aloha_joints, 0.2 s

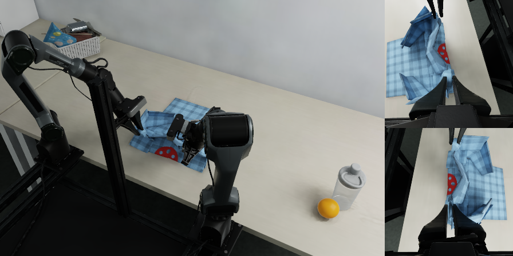R joints 26 76 -28 43 29 -102, 176 -99 94, 16 49 -86, 96 11 24, 12. L joints -34 81 -29 -51 31 109, 172 87 91, 9 -51 -85, -98 13 -18, 12. Camera -550 -531 955, 64 36 -67, 49 -87 0
[-0.587, 1.412, -0.514, -0.885, 0.549, 1.904, 0.12, 0.458, 1.325, -0.497, 0.744, 0.514, -1.776, 0.12]

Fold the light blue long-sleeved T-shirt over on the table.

[-0.585, 1.420, -0.509, -0.883, 0.570, 1.899, 0.00, 0.460, 1.338, -0.482, 0.743, 0.522, -1.778, 0.00]
